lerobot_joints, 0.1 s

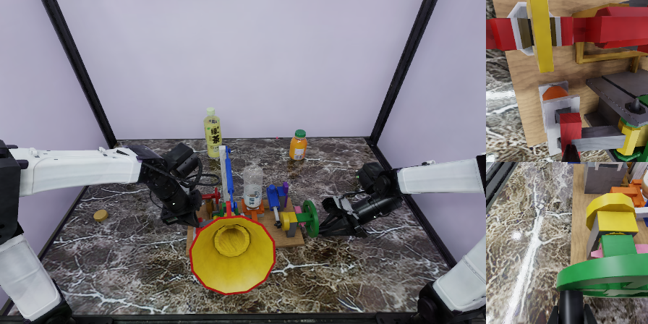R joints 12 92 44 -39 -52 -85, 223 -222 67, -10 79 -60, 99 12 0, 18. L joints -42 98 69 -46 13 -49, 241 129 79, 2 -33 -94, 10 -94 33, 0. Camera -171 -6 653, 76 1 -65, 0 -100 -1
{"right_j1.pos": 12.1, "right_j2.pos": 91.7, "right_j3.pos": 44.4, "right_j4.pos": -38.7, "right_j5.pos": -52.3, "right_j6.pos": -85.5, "right_grip.pos": 19, "left_j1.pos": -42.0, "left_j2.pos": 98.3, "left_j3.pos": 68.9, "left_j4.pos": -46.1, "left_j5.pos": 12.8, "left_j6.pos": -48.8, "left_grip.pos": 0}

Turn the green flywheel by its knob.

{"right_j1.pos": 11.9, "right_j2.pos": 90.6, "right_j3.pos": 44.3, "right_j4.pos": -39.7, "right_j5.pos": -54.1, "right_j6.pos": -84.7, "right_grip.pos": 5, "left_j1.pos": -42.0, "left_j2.pos": 99.0, "left_j3.pos": 68.3, "left_j4.pos": -44.7, "left_j5.pos": 12.7, "left_j6.pos": -48.8, "left_grip.pos": 0}
